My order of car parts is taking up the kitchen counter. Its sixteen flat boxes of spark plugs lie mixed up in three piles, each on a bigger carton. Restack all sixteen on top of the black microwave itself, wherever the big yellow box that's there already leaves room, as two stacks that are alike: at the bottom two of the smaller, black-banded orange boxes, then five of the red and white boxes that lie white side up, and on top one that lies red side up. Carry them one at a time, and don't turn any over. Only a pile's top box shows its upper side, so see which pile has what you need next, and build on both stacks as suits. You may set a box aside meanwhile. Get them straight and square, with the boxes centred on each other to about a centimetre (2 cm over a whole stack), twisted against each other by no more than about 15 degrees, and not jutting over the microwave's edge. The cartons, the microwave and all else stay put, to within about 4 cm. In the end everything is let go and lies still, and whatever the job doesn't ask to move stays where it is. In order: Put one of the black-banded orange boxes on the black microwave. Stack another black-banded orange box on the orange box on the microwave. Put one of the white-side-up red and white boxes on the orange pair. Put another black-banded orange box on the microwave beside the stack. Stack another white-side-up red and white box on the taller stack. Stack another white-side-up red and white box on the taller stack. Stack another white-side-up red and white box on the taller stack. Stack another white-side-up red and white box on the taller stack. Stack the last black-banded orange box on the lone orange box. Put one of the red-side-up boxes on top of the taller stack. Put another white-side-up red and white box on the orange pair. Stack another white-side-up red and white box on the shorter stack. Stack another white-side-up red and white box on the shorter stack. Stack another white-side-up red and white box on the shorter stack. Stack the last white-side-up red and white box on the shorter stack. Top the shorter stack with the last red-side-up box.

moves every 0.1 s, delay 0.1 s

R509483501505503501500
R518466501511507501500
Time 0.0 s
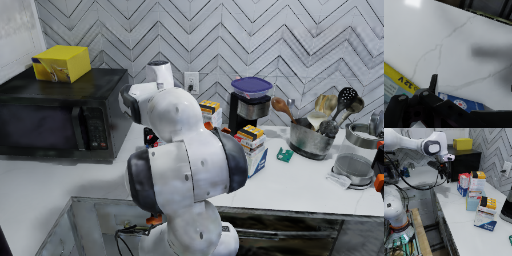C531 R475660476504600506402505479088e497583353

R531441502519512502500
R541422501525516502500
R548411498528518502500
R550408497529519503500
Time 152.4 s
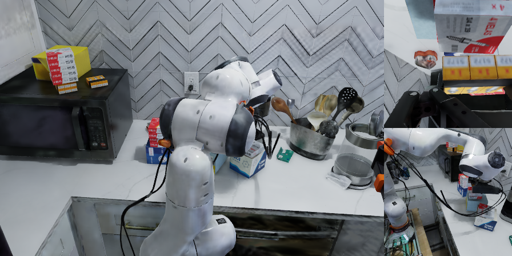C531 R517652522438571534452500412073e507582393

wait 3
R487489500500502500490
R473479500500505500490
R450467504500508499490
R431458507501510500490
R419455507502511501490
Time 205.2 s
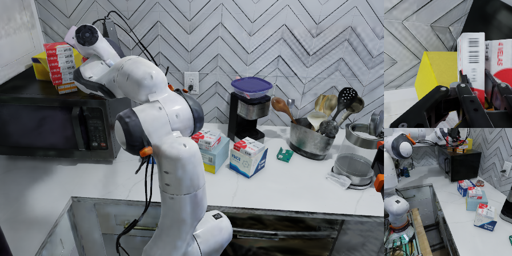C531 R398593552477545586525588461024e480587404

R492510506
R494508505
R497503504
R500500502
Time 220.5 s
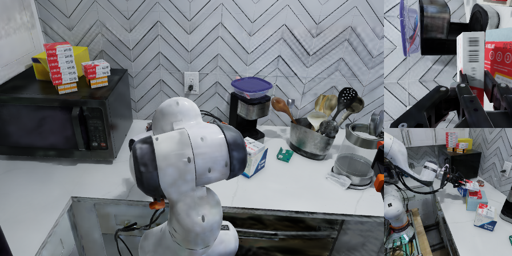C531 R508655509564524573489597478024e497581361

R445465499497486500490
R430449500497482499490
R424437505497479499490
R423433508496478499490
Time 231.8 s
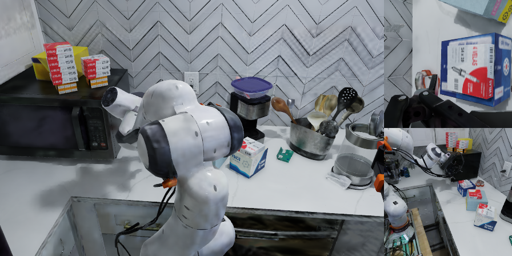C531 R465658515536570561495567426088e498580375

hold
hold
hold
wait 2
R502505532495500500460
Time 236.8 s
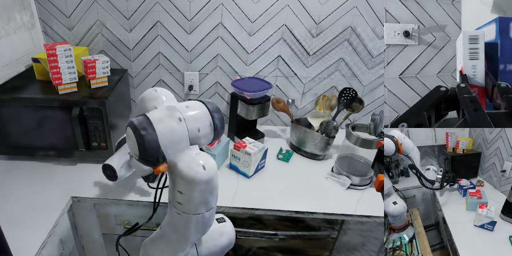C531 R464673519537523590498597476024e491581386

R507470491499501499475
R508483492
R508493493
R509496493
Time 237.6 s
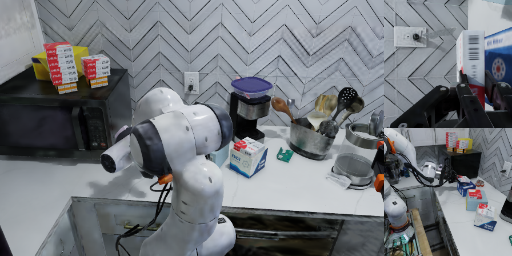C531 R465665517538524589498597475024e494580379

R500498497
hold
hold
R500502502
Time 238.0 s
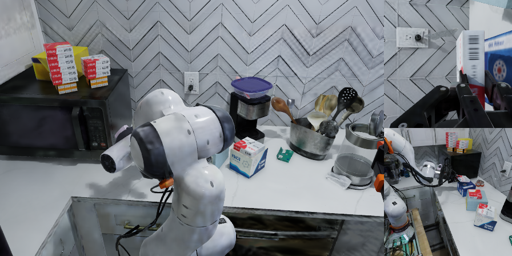C531 R466663516538523589499597475024e495580376

R500501502
R500501502
R499501502
R499501502
R492483504499497500490
R486466506498494500490
R475440507497490499490
R469420506496488499490
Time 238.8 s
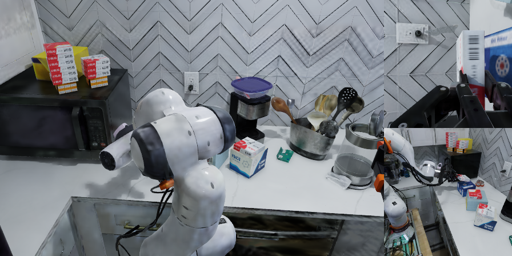C531 R463660516535525590500596473024e495580375

R464409504496486499490
R461407503496485498490
R458410504496485498490
R455415505495485498490
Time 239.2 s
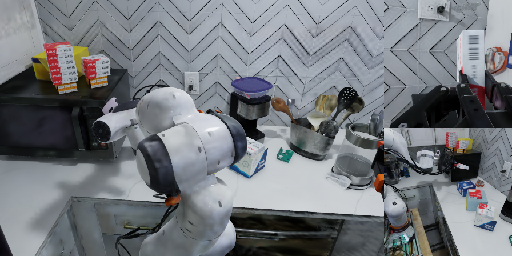C531 R452634518523529593504595470024e499580366

R451419509494485498490
R447422512494484498490
R444424517494484498490
R441427523494484498490
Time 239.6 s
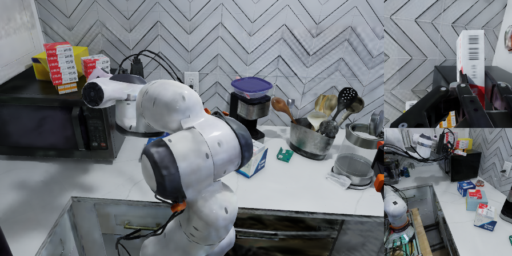C531 R438608518510533594510593466024e502581364

R436433532493485498490
R431438540493485497490
R428448554493485497490
R426457564493486496490
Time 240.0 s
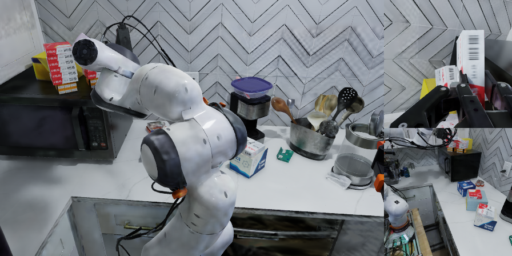C531 R422585522494538592517591463024e499580373

R430476574494489496490
R434490580495491496490
R446504574496495497490
R456511566497498497490
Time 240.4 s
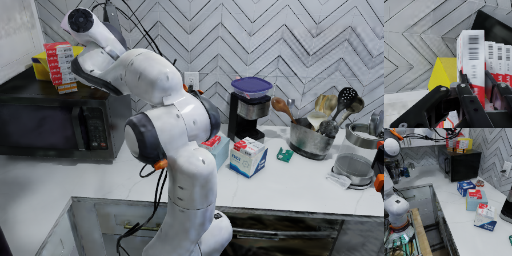C531 R406576539482543589523589461024e488582392

R469519546
R478523530
R486518517
R491510509
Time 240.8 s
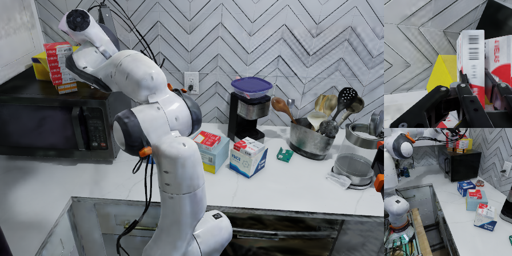C531 R399581551481544588525588461024e479587405

R493504506
R494503505
R494504505
R494505505
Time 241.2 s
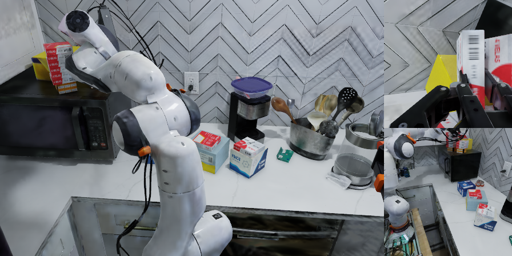C531 R398582552482545588525588460024e478588406

R494505504
R495504503
R498503502
hold
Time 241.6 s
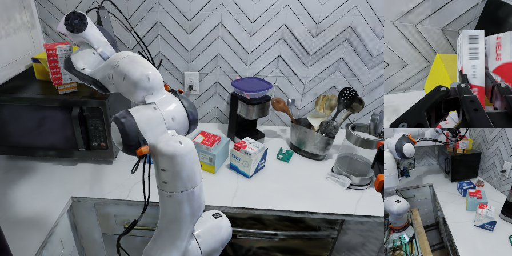C531 R396583553482545587526588460024e477589407

R502499500
R502499499
R502499499
hold
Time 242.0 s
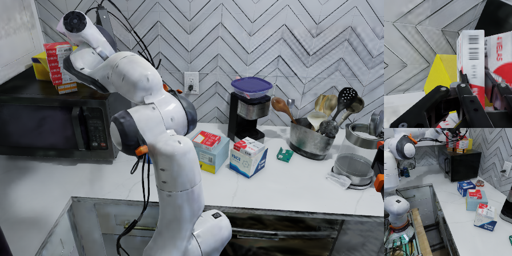C531 R396583553483545587526588460024e476589408

hold
hold
R501504500
R500506501
R500507500
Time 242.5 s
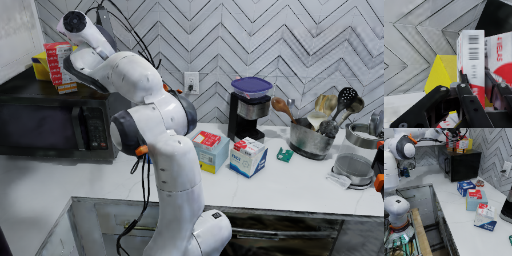C531 R396583553483545588526588460024e476589408

R500508500
R501507498500499500540
R503506495500499500540
R506504489501499500540
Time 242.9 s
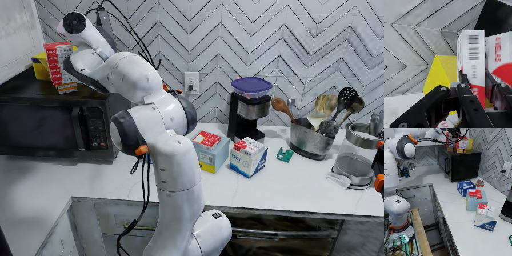C531 R396584554483545588526588459024e476589408

R509504484501499500537
R520505481500498501528
R530506480500498501520
R526507485500498501511
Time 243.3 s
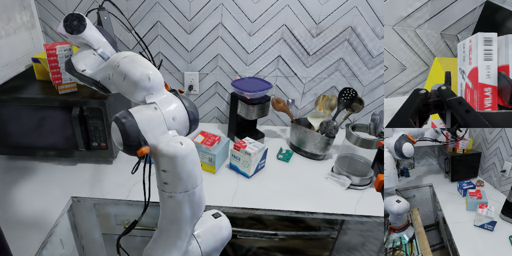C531 R399583552484545588526588460063e478588406

R517508490
R503510500
R493511509499497500500
R489511514499497500500
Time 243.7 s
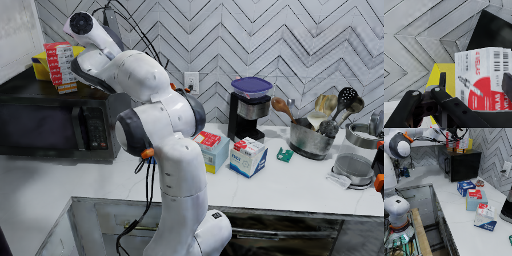C531 R404583551485544588525588460070e481586402

R487509517499497500500
R489507515499497501500
R492506511500497500500
R495505508500497500500
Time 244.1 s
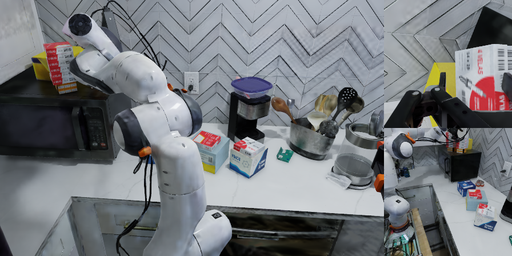C531 R402584553485544588525588460070e479587405

R497504505500497500500
R497503504500497500500
R497504504499497500500
R497504504500497500500
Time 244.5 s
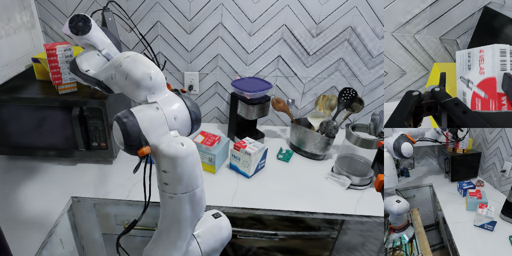C531 R401584554484545588525588460070e478588406

R497503503
R497502502
R497502500
R498502499
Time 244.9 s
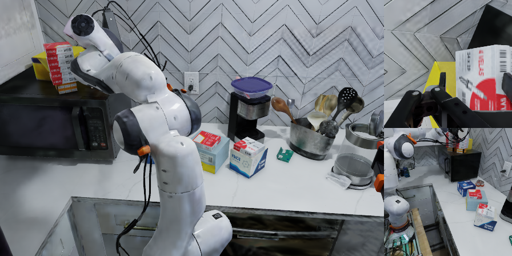C531 R401585555483544588526588461070e478588406

R499501499
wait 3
R504498492
R509497486
R518489471499500500518
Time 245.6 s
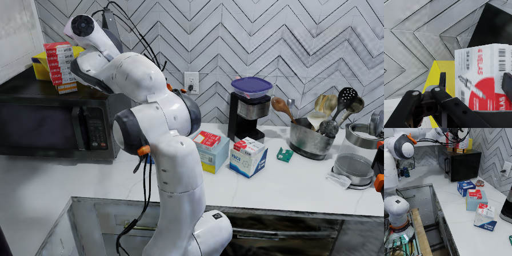C531 R400585555482544588526588461070e479588406

R527481457499500500518
R543493455498505500516
R556510458496510500507
R575533461493517500500
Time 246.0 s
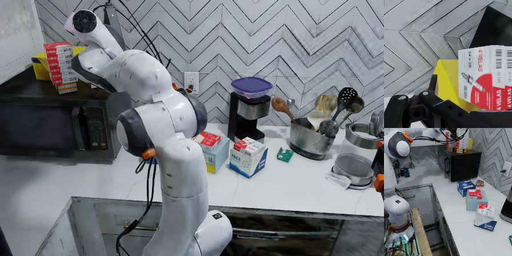C531 R404580550481543588525589462088e482585401

R587548462492523501500
R595554461491526501500
R599555458491527502500
R600553456492527502500
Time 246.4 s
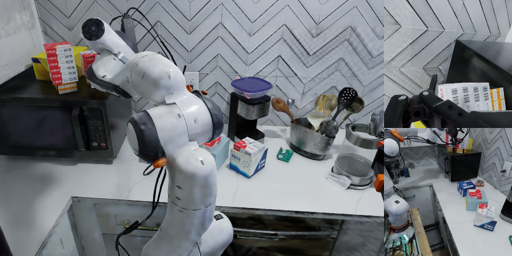C531 R427591542499549587515586451088e491581389

R600552454493527502500
R599551454493528502500
R598551454493528502500
R597550455494528502500
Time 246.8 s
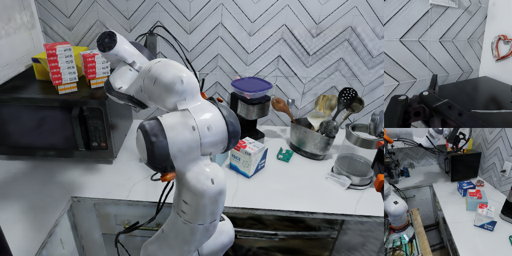C531 R454605534519557580500582442088e498580378

R596549456494527502500
R596549457495527502500
R596548458495527501500
R596548458495528501500
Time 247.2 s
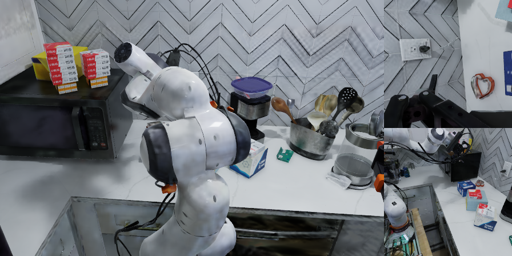C531 R480619526536563568482577438088e501580370

R595547458495528501500
R594547459495527501500
R593546459495527501500
R593546459495527501500
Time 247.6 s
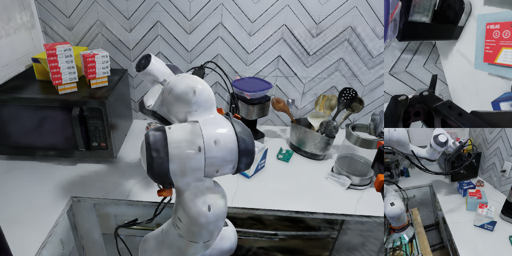C531 R507634517550569552465572440088e502580367

R592546459495527501500
R587544462496523500500
R582542465496519499500
R567536471498512499500
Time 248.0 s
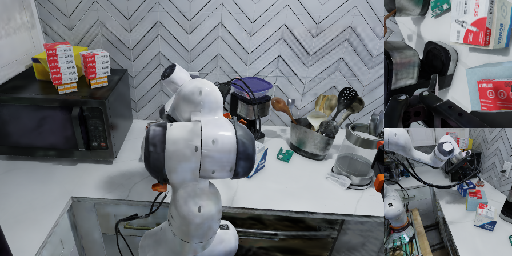C531 R534647508559573535450567445088e502580367

R554530477500507499500
R533520484502504499500
R517512488
R506507492
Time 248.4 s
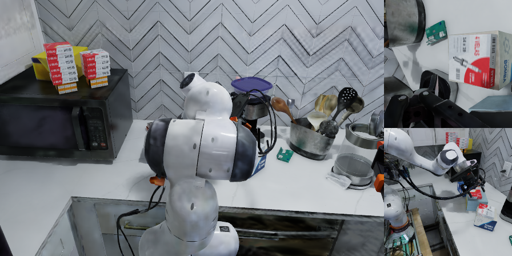C531 R549654503562574528446566447088e503580368

R502504493
R502504493
R502503493
R501502494
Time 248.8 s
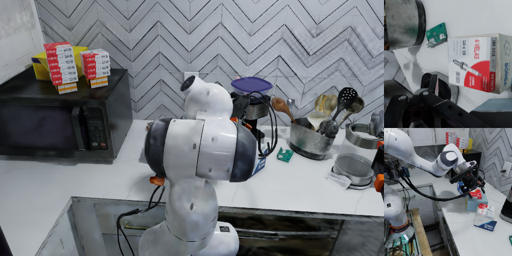C531 R550655502563573528446567449088e503580367

R500499495
R499498497
R498498499
hold
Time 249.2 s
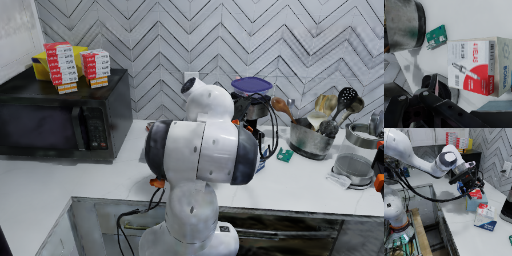C531 R551656501563572529446567450088e503581366

hold
hold
hold
hold
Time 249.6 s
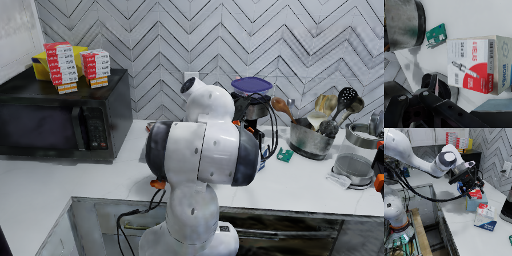C531 R550656501562572529446567450088e503581365

hold
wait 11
R525504524496500503460
R548509547492499506460
R561517562489499510460
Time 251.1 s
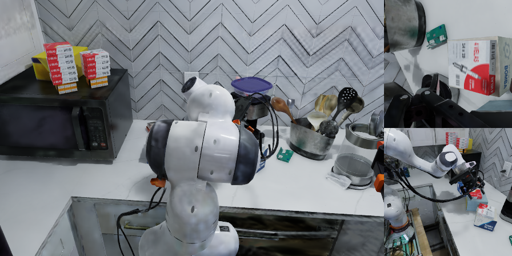C531 R553656502562573528445566449080e504581369

R565523572488498511460
R556529570490498509460
R547532566492497506467
R535536553495497503476
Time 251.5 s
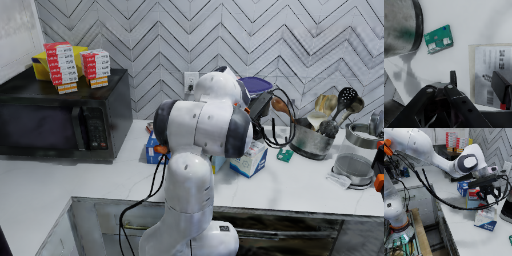C531 R570662517553583519438553442043e504582391

R528539541498498501485
R518534524500498501495
R510527511
R500514499
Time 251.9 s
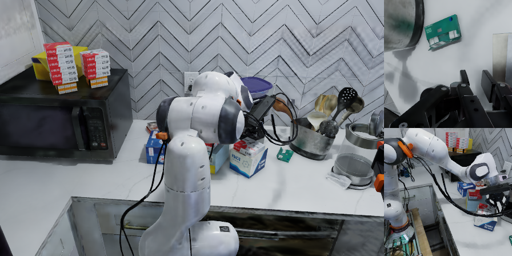C531 R576674527552584515438550439023e503587409

R492504490502499502500
R483499481503499502500
R474498473503499502500
R469497468503500502500
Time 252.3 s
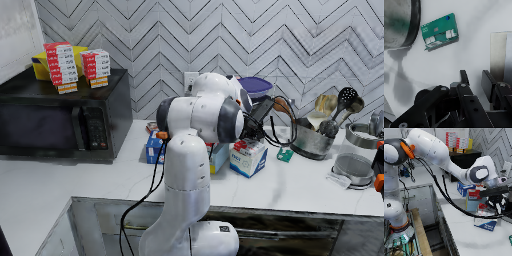C531 R575676526553584515439550438024e503587409

R467497465503500503500
R474497470502500503500
R481498476502500503500
R487483481505501499506
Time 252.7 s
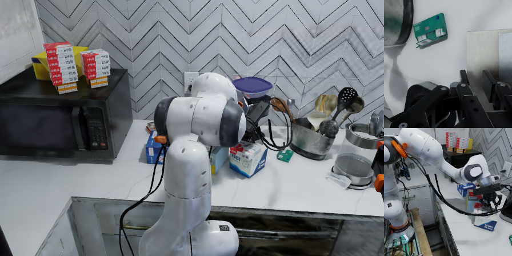C531 R569675521553583517440551438023e503584401

R490468484508501495506
R475463471514501489518
R459464455519500484514
R442475438522500483524
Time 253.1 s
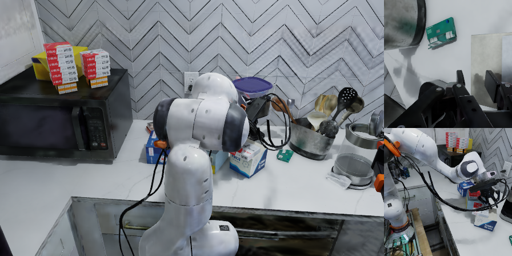C531 R567667519561576523445561443036e503582393

R433486426523499483515
R441503430523499483514
R454517437523499482507
R472531452521500483500
